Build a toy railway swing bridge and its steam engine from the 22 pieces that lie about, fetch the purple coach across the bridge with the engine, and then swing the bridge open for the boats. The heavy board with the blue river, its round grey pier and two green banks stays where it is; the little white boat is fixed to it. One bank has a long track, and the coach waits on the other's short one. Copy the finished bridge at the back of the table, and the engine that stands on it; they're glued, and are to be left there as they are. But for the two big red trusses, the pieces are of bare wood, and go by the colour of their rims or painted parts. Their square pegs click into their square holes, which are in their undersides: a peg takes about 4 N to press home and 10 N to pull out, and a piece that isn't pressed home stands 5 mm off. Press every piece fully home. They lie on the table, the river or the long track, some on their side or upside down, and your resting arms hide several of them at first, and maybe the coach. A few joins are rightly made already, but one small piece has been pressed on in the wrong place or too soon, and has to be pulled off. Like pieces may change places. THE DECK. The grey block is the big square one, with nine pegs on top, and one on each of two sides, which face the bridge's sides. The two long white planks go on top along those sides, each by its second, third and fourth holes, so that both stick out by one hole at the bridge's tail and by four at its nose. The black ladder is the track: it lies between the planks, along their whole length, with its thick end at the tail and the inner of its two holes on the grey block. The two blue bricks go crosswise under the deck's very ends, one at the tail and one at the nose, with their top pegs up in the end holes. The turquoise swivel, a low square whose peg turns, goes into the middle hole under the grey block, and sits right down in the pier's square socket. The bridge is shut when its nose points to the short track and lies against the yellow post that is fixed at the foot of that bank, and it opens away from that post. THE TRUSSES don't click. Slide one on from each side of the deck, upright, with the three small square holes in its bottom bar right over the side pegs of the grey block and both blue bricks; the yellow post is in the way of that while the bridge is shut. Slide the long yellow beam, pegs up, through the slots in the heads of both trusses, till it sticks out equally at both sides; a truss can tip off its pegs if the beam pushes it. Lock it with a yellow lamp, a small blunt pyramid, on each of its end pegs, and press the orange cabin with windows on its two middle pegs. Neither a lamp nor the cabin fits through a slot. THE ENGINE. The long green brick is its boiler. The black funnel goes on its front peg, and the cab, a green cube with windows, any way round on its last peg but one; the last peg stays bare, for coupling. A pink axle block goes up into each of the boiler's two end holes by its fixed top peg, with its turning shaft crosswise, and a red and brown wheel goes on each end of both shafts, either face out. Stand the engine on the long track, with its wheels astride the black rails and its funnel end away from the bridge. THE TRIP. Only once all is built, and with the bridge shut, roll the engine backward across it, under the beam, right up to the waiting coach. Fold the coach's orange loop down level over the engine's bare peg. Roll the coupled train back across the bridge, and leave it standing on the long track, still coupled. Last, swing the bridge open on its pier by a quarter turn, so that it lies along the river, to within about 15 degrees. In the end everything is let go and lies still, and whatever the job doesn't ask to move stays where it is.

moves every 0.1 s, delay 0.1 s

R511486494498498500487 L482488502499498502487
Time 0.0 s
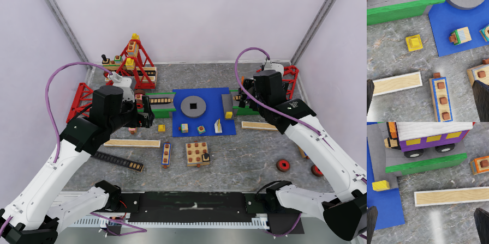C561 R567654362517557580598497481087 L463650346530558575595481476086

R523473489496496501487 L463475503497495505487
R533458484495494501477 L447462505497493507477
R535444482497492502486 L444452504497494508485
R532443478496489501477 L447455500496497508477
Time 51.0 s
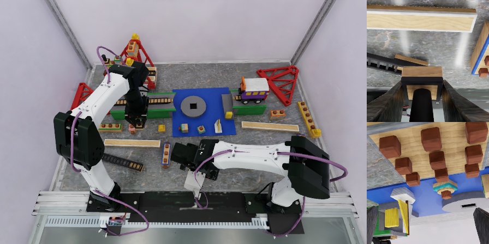C561 R519692323502595532406492532086 L453679349499600499600501497031

R509490502501513508500 L467485504502501498490
R510491502500513508500 L468484506503502497490
R511493502500514508500 L468484507503503497490
R513492503500516509500 L461485508503503498490
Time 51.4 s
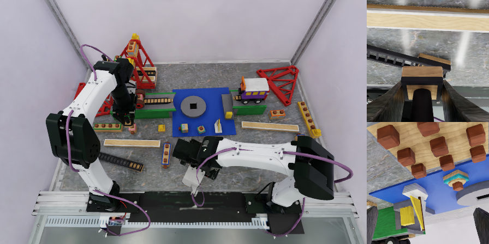C561 R521690325501595532411486544086 L442677352499600498600501498031

R511492502500513508500 L468488506503502498490
R511493501500514508500 L468492506502502498490
R512494501500514507500 L468494506501503498490
R513494501500516508500 L460494510
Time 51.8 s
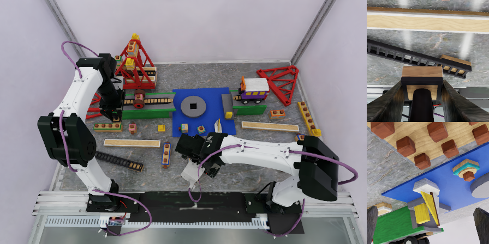C561 R523688326499595532419480555086 L431673354499600501600501498031

R511494501500513507500 L468496508
R511493501501514508500 L469501507
R512494501500514508500 L469505507499503498490
R513494502500516509500 L462506510500503498490
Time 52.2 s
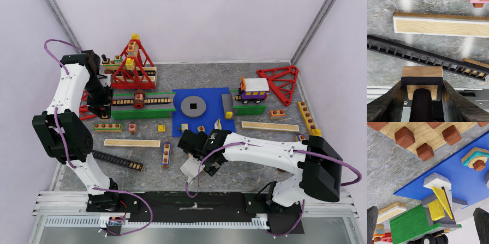C561 R526687327498595532428476565086 L419672357499600501600501499031

R512495500500513507500 L469505508
R512495500500513507500 L471512507
R512496499500514507500 L474518509502502498490
R514495501500516508500 L469524512502502498490
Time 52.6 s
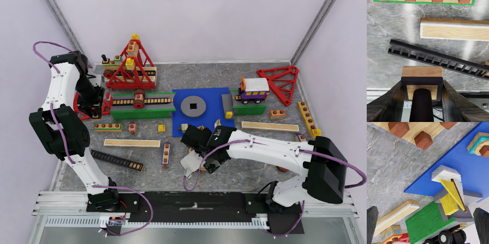C561 R528686329496595532439472574086 L409675359499600499600501499031

R511496500501513507500 L474522511
R511496500501513507500 L479529511503501498490
R512496500500514508500 L485534511504502499490
R514495502500517509500 L485543510504502499490
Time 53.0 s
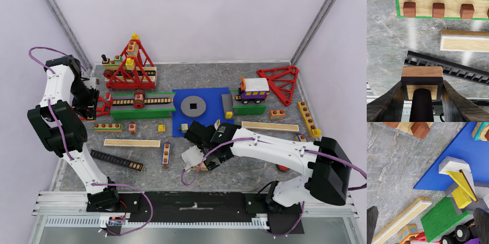C561 R531685330495594533451469581086 L401681361499600499600501499031

R511496501501513507500 L488537507
R512495501501516509500 L490536507503500498490
R513495502500519510500 L494534507503500499490
R517493504501524512500 L497527505503500499490
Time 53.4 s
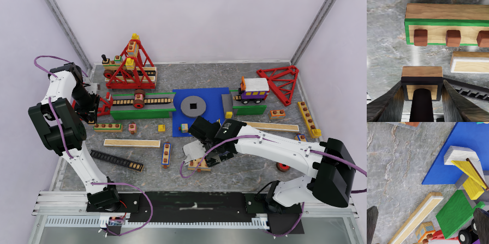C561 R534683331494594534465467588086 L398691362499600499600501498031

R518491505501526514500 L498520503
R517491504501526514500 L498512503502500498490
R517491504501526515500 L499507502503500498490
R517492504501526515500 L499506500
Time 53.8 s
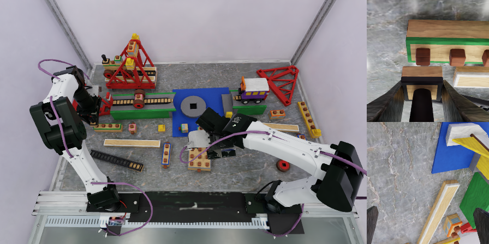C561 R539681334493593536492464593086 L397695363499600500600501498031

R516493504501526515500 L500506500
R515493504501526515500 L500505499
R515493505501526515500 L502502500
R514493505501526515500 L503501501
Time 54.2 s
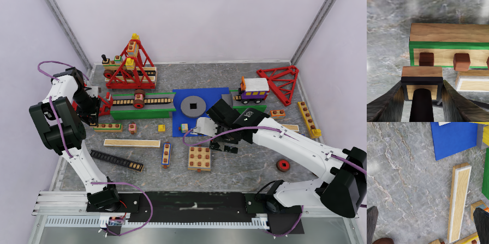C561 R544678336491592538520464591086 L397697363500600501600500498031

R514492506502526516500 L502499501
R513491506503526516500 L501498500
R512490506503526516500 L501498500
R512490507504526516500 L500498500
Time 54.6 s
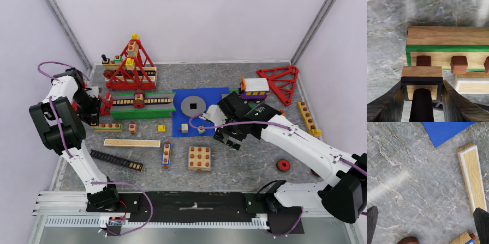C561 R550676338491591541547468582086 L397698363501600502600499498031

R512491508504525517500 L500498499
R512490509504525517500 L500498499
R511489510505525517500 L500498499
R509489511505525517500 L500498500
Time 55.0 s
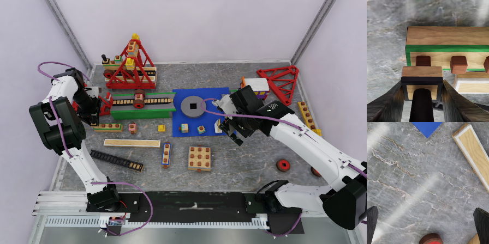C561 R555674340491590544570475567086 L397698363501600501600499498031

R509489512506525518500
R509487513507525518500 L500498500
R509485514508525518500 L500498500
R508485514508525518500
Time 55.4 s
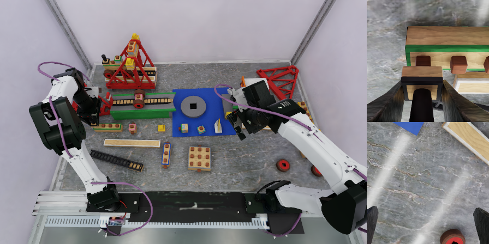C561 R561672342491588547588485546086 L397698363501600501600499498031

R509486515509525518500
R489486515510516517500
R469486515512508516500
R465489512511502512500
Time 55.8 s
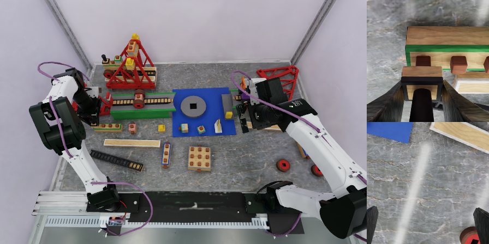C561 R564670344491585551597495524086 L397698363501600501600499498031

R458491511511497510500
R457493511510495509500
R450495510511492508500
R462497510509494506500
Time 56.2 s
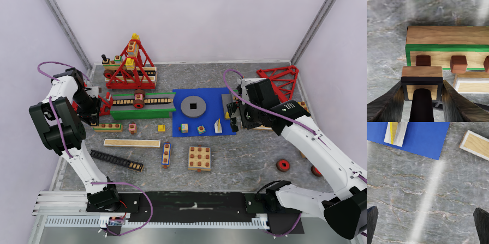C561 R552668345482581555596502529086 L397697363501600502600499498031

R462497511509495505495
R461497512509495506495
R452496512510493506500
R461494511510494506500
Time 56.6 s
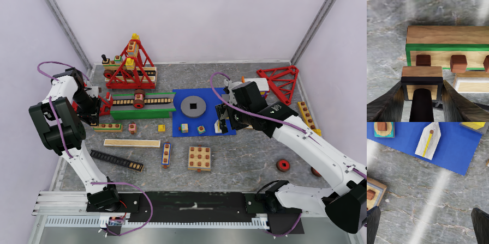C561 R540669345474579556593505537081 L397697363501600502600499498031

R461491513511495507494
R459487515512494507494
R449487514512492508500
R458487513511494507500
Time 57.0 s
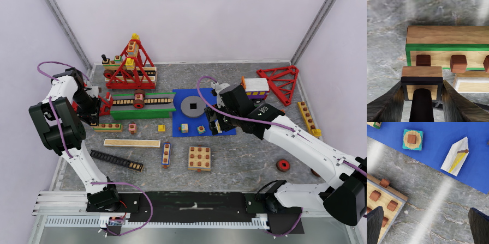C561 R530670345467576555589506545076 L397697363501600502600499498031

R457482515512494509495
R454477515513493510495
R445476515514491511500
R454479513512493510500
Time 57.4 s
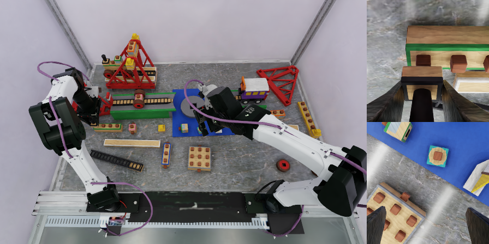C561 R519671346460574555585507553071 L397697363501600502600499498031

R454479512512493510495
R453478512512492510495
R443476512513489511500
R453477510512491510500
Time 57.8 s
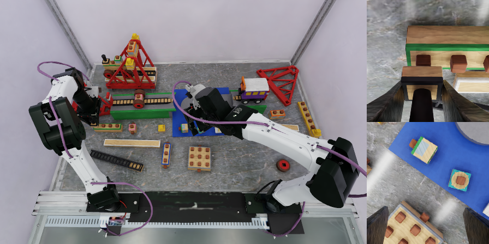C561 R508670347453570555581508559067 L397697363501600502600499498031

R453477509511490510494
R451475509512489511494
R441474509512487512500
R451477506511489511500
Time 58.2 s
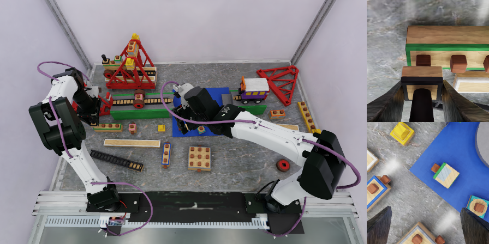C561 R497669349446565553575509565061 L397697363501600502600499498031

R451477505511489511500
R450474505511489511500
R441471507512487512500
R451474505511489511500
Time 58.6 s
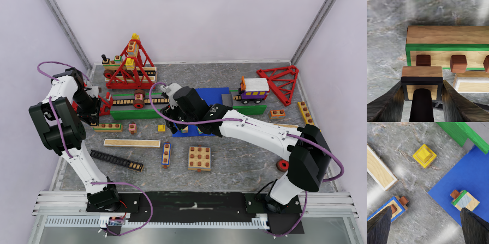C561 R485668350439561551569509572061 L397697363501600502600499498031

R452476503511488511500
R451475502511488511500
R442471504512486513500
R451473502511489512500
